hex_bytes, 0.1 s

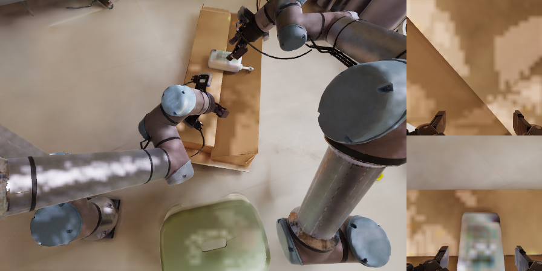R 102 602 619, -56 82 9, 18 1 98, 87. L 38 627 370, 37 81 45, -77 0 64, 88. Camera 756, -2 94 35, 100 2 0

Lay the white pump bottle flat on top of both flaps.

8067FE8058008008000007F78027F1800800800000
